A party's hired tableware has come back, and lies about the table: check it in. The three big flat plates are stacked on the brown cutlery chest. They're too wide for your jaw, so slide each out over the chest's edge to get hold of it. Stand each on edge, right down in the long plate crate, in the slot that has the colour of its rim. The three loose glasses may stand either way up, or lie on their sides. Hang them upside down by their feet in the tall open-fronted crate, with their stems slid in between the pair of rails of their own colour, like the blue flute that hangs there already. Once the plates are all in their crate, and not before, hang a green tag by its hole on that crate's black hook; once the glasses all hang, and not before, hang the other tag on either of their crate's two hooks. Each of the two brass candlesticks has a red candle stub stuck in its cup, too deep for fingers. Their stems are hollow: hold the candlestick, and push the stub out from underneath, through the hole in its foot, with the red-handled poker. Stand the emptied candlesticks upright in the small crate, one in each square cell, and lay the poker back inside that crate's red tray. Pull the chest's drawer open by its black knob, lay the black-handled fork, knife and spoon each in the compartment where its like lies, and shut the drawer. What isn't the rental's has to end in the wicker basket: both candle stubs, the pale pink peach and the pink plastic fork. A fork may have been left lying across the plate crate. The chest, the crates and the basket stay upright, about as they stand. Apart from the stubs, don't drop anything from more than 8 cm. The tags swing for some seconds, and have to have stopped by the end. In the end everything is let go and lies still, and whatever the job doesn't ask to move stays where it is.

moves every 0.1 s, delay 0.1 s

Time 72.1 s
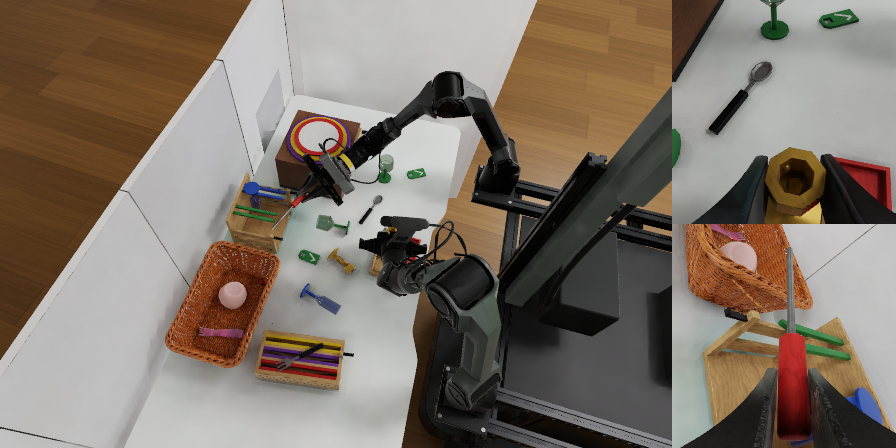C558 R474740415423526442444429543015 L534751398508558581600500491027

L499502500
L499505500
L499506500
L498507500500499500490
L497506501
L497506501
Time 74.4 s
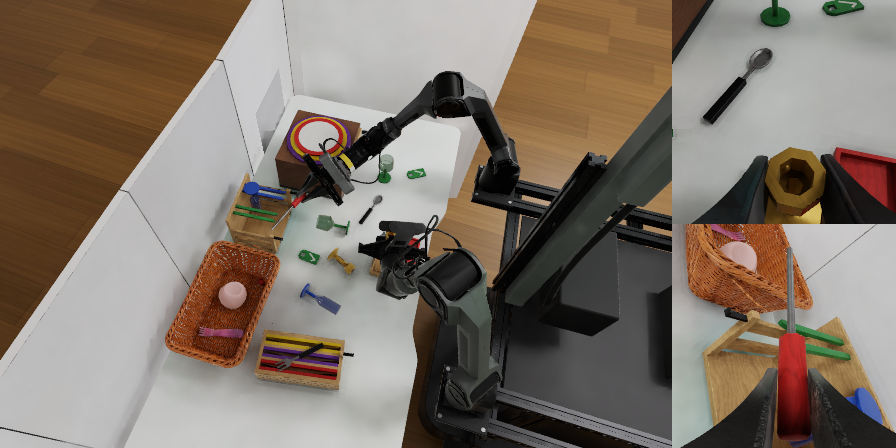C558 R474740415423526442444429543015 L534756398507558581600500491027

L499509500
L499508500
L500505500
L500502500
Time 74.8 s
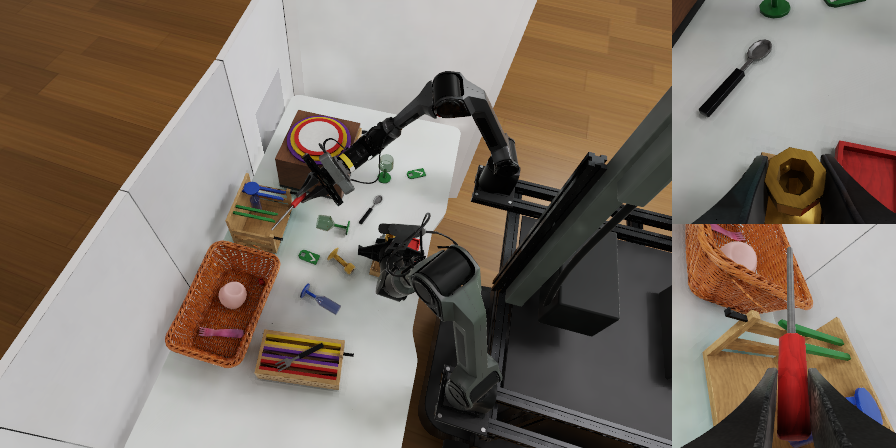C558 R474740415423526442444429543015 L534759398508559581600500491027

hold
hold
hold
L500500500500500501520
L500500500500499501520
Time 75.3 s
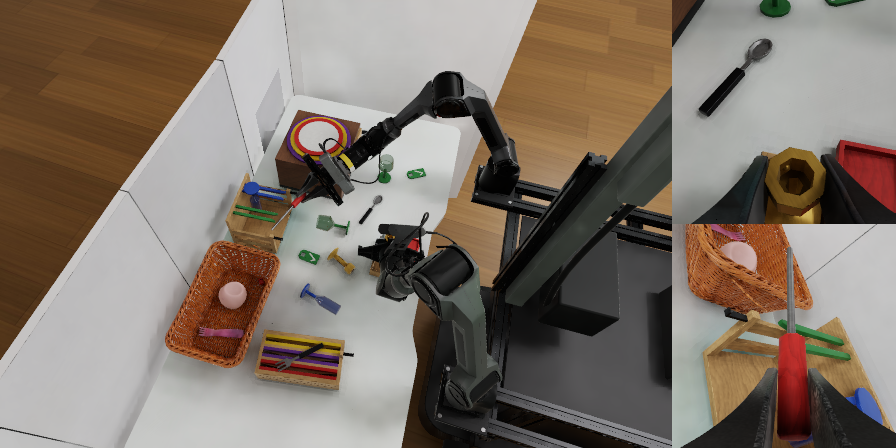C558 R474740415423526442444429543015 L534760398507558581600500491028

L500500500500499500517
L500502499
L501503498
L501503498
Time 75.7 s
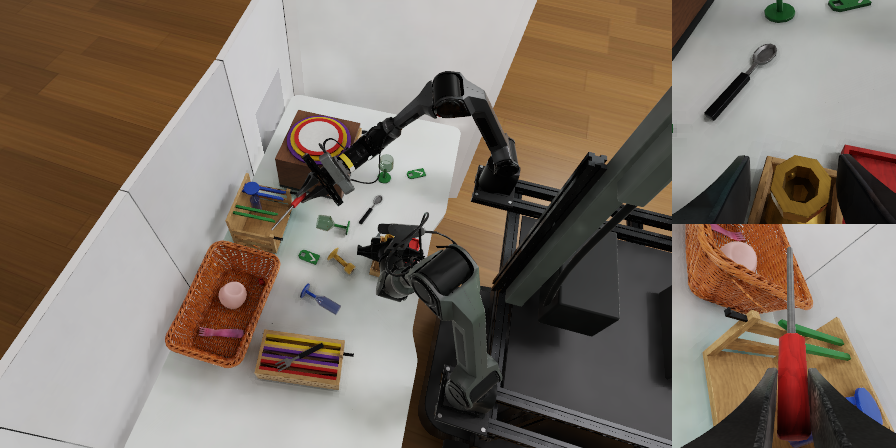C558 R474740415423526442444429543015 L533759398506557582600500492046

L501502499
L501502499
L501502499
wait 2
L500487491500501501500
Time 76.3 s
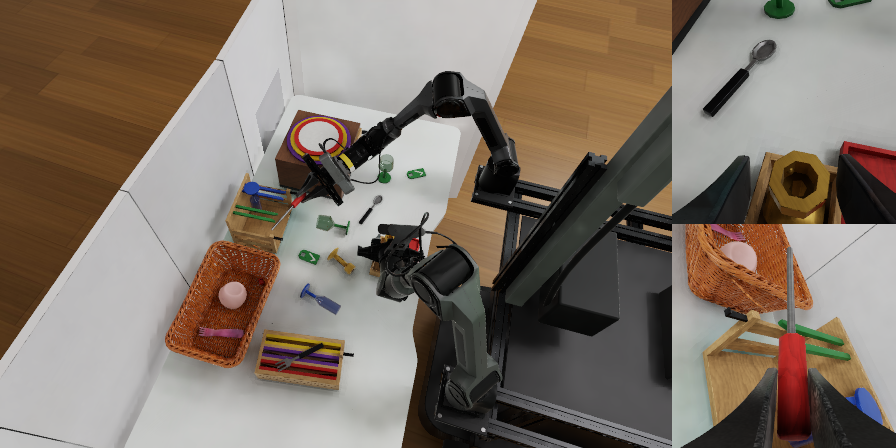C558 R474740415423526442444429543015 L533760398506558581600500492046

L499474483
L498471478499503505500
L496474477498505509500
L495485480495508515500
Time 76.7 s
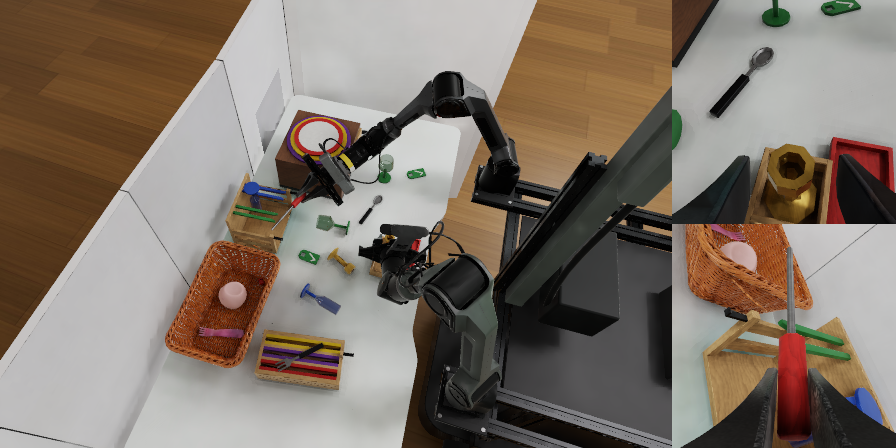C558 R474740415423526442444429543015 L534753393506558581599503490046

L493493482494509519500
L491500485493510522500
L489503486493511524500
L487505490493512524500
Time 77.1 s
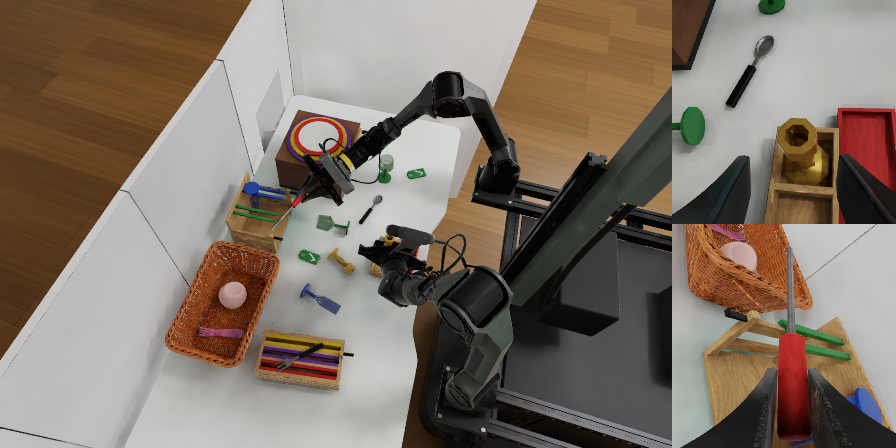C558 R474740415423526442444429543015 L532750388503564576596520480046

L487506492493513524500
L487506496493514523500
L486505499494514523500
L486503502494514523500
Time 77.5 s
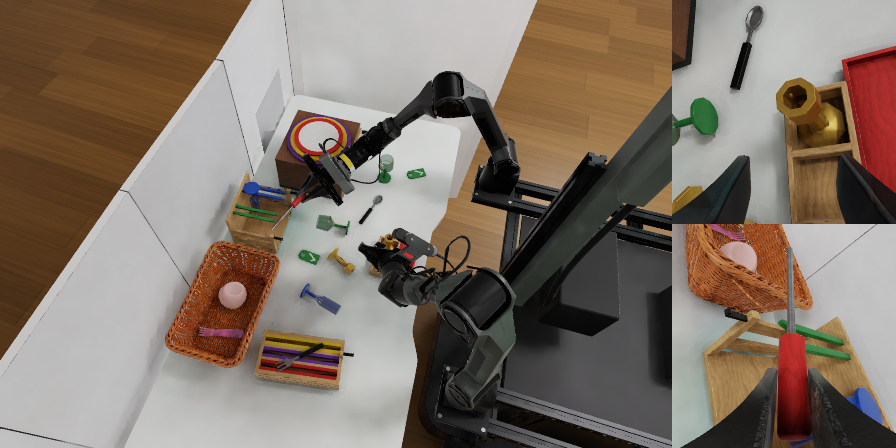C558 R474740415423526442444429543015 L529753385497571571585539464046

L488503503494514523500
L490503502493515523500
L490503501493515523500
L491502501492514522500
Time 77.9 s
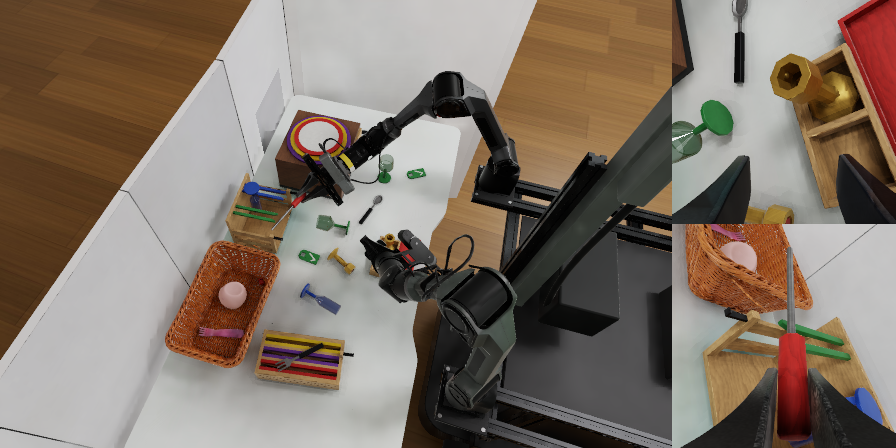C558 R474740415423526442444429543015 L527755384491575566567554448046

L492501500492514522500
L492499499492514521500
L491497499492515522500
L490495499493515521500
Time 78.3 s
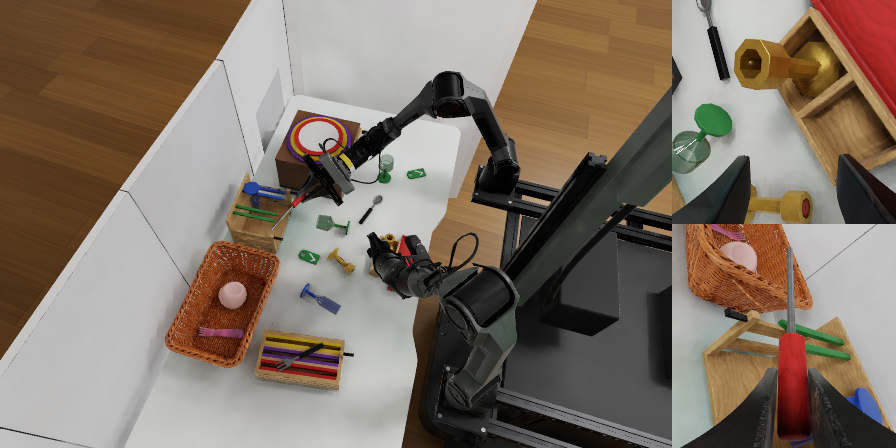C558 R474740415423526442444429543015 L526757383485579560544559433046

L490495499492515522500
L490495499492515521500
L489495499491516521500
L488496500491515520500
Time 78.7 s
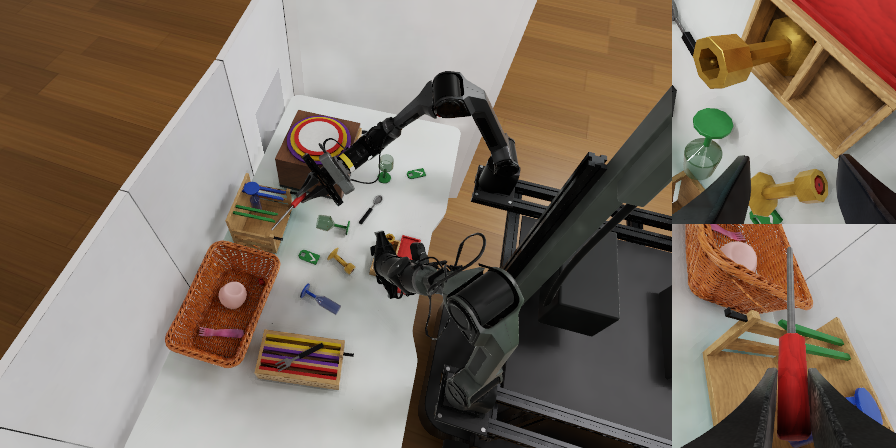C558 R474740415423526442444429543015 L525758381478581555519558421046

L487496500490516520500
L487498500489517520500
L487500500488517519500
L487502500487517518500
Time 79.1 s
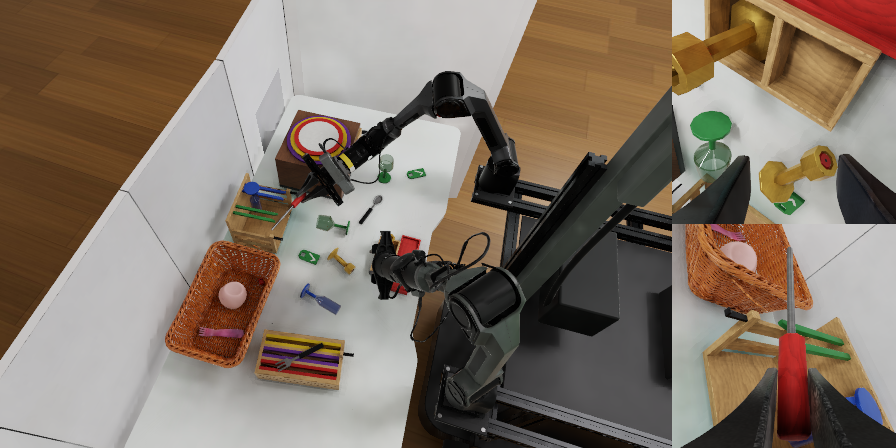C558 R474740415423526442444429543015 L522758379472582550494550414046

L487504500486517517500
L487506500485518516500
L487506500485517515500
L488506501485517515500
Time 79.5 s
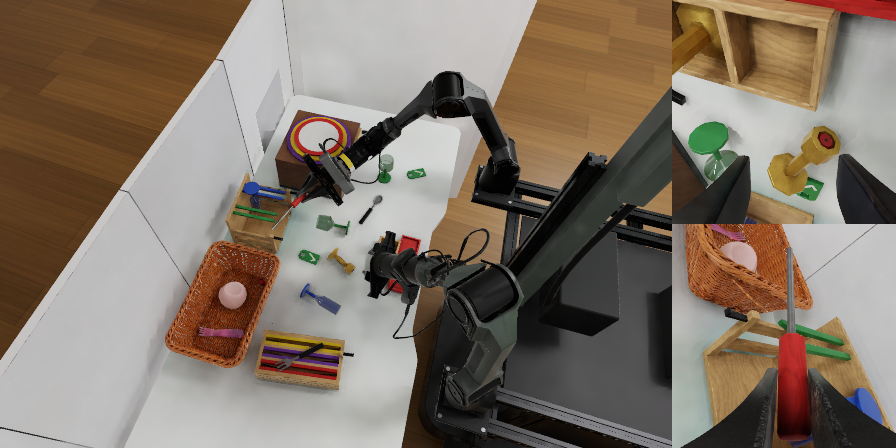C558 R474740415423526442444429543015 L519760379466583544469535411046

L488506501485517514500
L488506501485516514500
L487505500485516514500
L490504500489511510500
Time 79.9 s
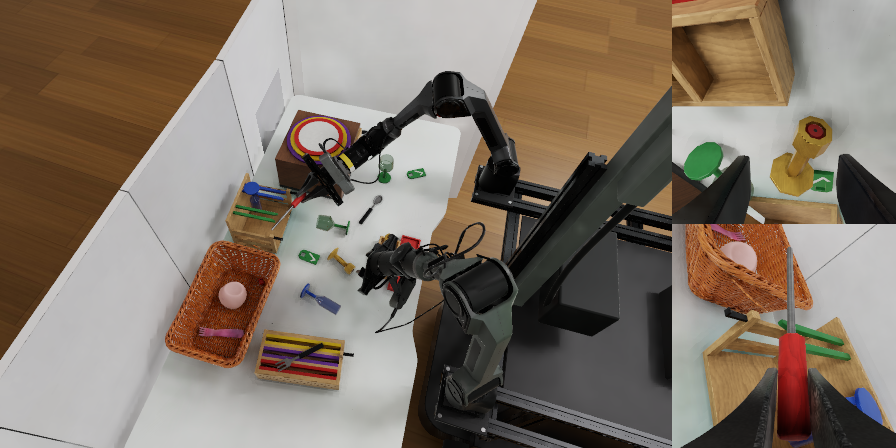C558 R474740415423526442444429543015 L517762378462584538449515415046

L489504501489512510500
L489504502488513511500
L490503502489512510500
L492501502493508507500
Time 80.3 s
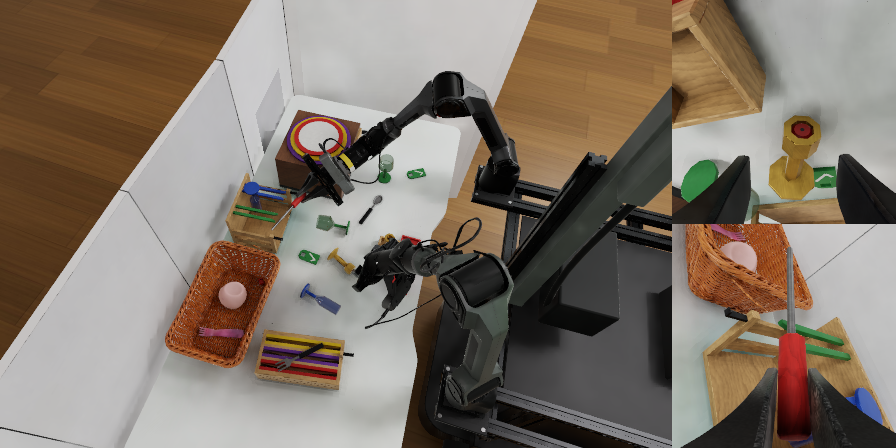C558 R474740415423526442444429543015 L515763378458585533439500421046

L494500502496505504500
L495500503498503503500
L495500503499502502500
L495500503
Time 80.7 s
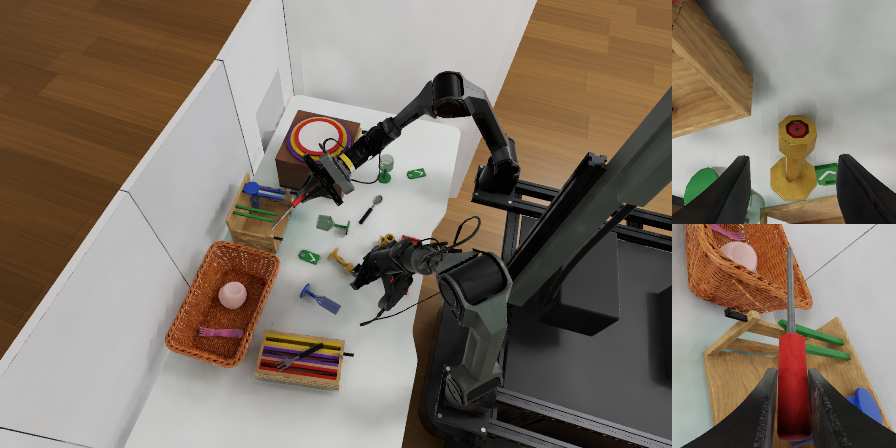C558 R474740415423526442444429543015 L514764378457585532435495424046

L496499503
L496499502
L497499500
hold
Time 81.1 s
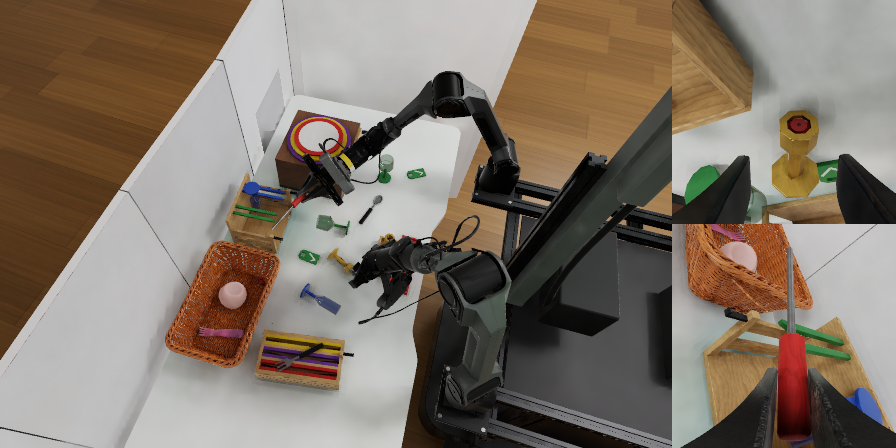C558 R474740415423526442444429543015 L513763379457584532434495425046

hold
hold
L494507501
L488513503499499501500
L490512503
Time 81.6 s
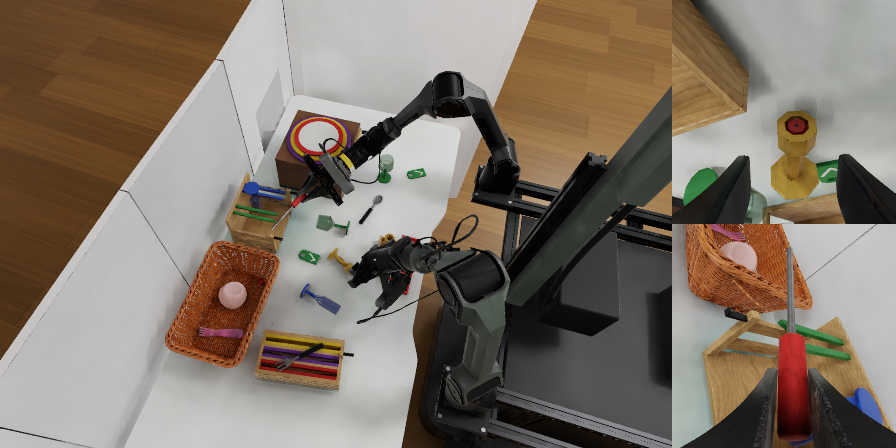C558 R474740415423526442444429543015 L512765379456584531434493425046

L492511505
L494511506
L494512507
L497508506
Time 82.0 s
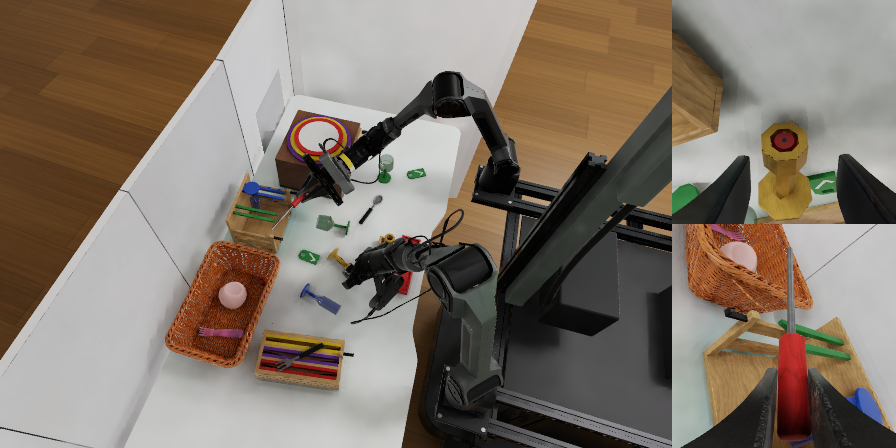C558 R474740415423526442444429543015 L509769379455584529434491425046

L498506505
L499506505
L498507505
L498508505
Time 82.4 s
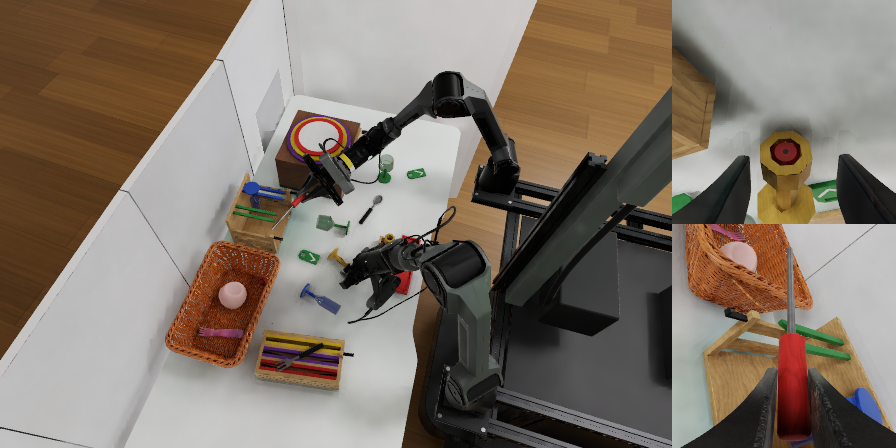C558 R474740415423526442444429543015 L507771380455584530434491425046

L498508504
L499506504
L501504503
L502502503
